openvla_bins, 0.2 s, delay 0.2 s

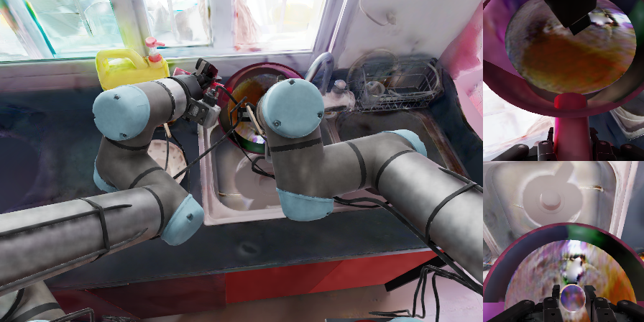R 56 -101 714, -4 -11 99, -100 0 -4, 32. L -67 -172 733, 37 -34 87, -39 79 47, 37. Camera 954, 3 -54 -84

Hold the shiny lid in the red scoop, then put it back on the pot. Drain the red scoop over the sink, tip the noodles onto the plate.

128 128 128 145 128 130 0 128 128 123 146 128 128 0
